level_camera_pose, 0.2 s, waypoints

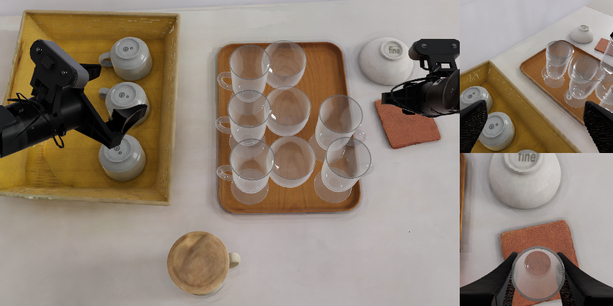R 341 787 449, 0 88 47, 100 0 -1, 35. L -174 614 365, 58 53 62, 73 0 -68, 94. Camera 863, -1 92 40, 100 1 0
R585697362500588547600500499035 L457653341558553562573500432094

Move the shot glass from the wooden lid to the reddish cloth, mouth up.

R585701362500589546600500499022
